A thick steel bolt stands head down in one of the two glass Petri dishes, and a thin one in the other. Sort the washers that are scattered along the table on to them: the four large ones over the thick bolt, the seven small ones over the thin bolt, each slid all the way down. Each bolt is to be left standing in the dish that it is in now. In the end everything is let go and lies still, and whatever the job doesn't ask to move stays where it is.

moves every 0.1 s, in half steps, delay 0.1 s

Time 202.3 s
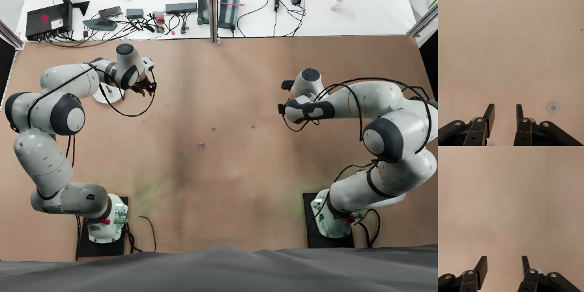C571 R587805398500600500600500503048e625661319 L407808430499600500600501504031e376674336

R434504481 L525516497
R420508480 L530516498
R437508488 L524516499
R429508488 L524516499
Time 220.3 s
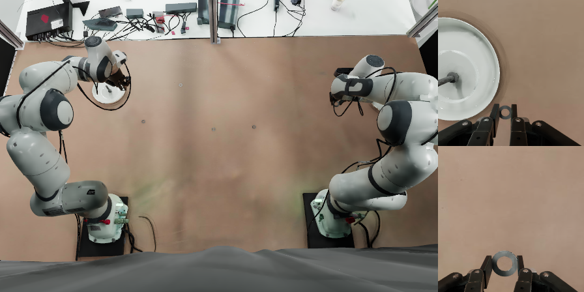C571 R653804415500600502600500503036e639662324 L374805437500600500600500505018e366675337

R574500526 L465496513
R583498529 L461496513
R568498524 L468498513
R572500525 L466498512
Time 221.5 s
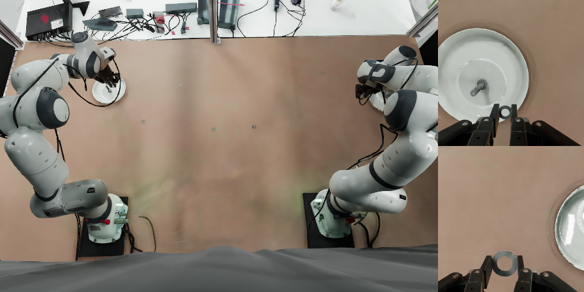C571 R685802425500600502600500503036e649668333 L361803441500600500600500505018e362676338

R577500528 L468502513
R588498530 L465502513
R570498524 L471502512
R575500524 L471502512
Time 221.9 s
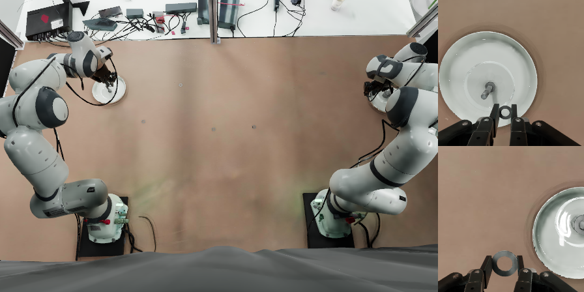C571 R696802428500600502600500503036e653671336 L357803442500600500600500505018e360676338

R578500526 L472502511
R588498530 L469504511
R571498526 L475504510
R575500527 L475506510
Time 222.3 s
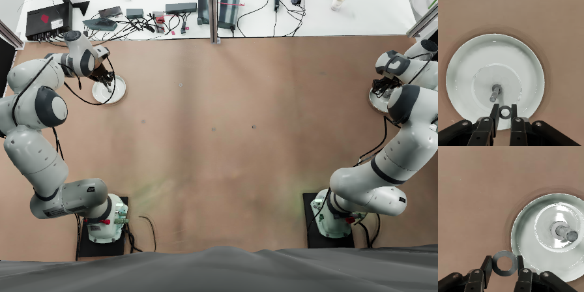C571 R708801432500600502600500503036e657676340 L353803443500600500600500505018e359677339

R580502527 L476508511
R586500529 L476508511
R572500525 L480506509
R566506523 L483508508
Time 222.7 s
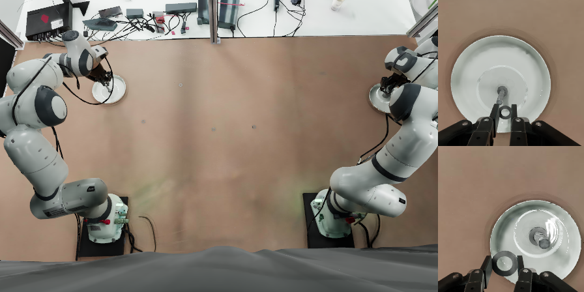C571 R717801434500600502600500503036e661679342 L351804443500600500600500505018e358678339

R557510522 L486510508
R552510519 L488510507
R549508517 L488510507
R542506515 L488508507
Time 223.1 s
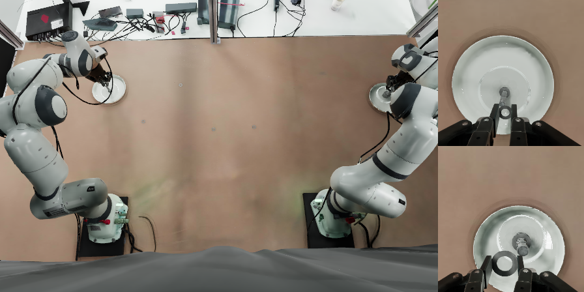C571 R725802437499600502600501503036e665684345 L350805443500600500600500505018e358679340

R531504510 L488506507
R523508508 L490506508
R517510506 L490506508
R514514504 L492508509
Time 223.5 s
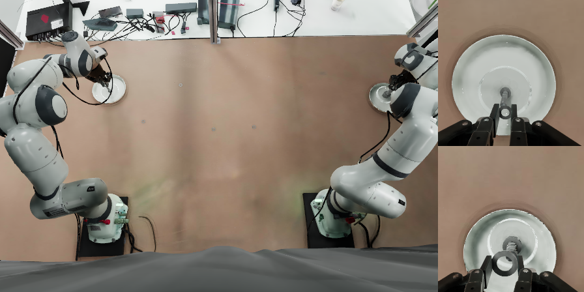C571 R729803438499600502600501503036e667687347 L349806443500600499600500505018e358679341

R515516502 L495508508
R517516504 L496508507
R515512502 L496506507
R513506501 L496504507
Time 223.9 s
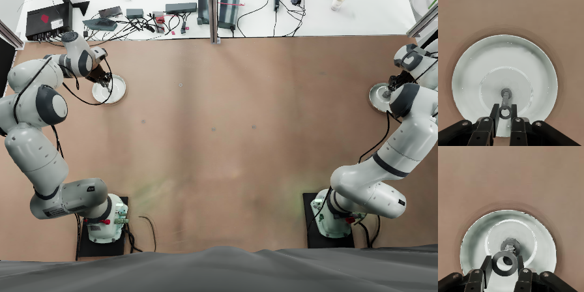C571 R730806439499600502600501503036e668689348 L349807443500600499600500505018e357680341

R511502502 L495502508
R511498502 L495500508
R511498502 L497500508
R509498501 L500502504
